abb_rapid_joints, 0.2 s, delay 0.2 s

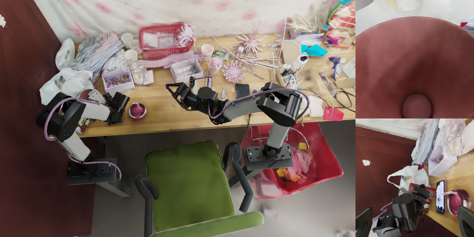R joints 60 102 44 50 7 77, 264 17 203, 60 79 -14, 11 -25 -96, 89. L joints -32 96 31 -4 -65 -65, 300 390 83, 62 69 -39, 73 -68 -4, 89. Camera -261 26 1040, 42 -3 -91, -8 -100 -1
T_ROB_R: MoveAbsJ [59.9,101.8,43.9,49.8,7.0,77.3], vmax, fine, tool0;
T_ROB_R: g_MoveTo 88.6;
T_ROB_L: MoveAbsJ [-32.5,96.4,31.2,-3.6,-65.5,-64.6], vmax, fine, tool0;
T_ROB_L: g_MoveTo 88.8;

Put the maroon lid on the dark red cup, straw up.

T_ROB_R: g_MoveTo 89.5;
T_ROB_L: MoveAbsJ [-44.9,92.6,41.6,-40.0,-66.1,-87.1], vmax, fine, tool0;
T_ROB_L: g_MoveTo 89.6;
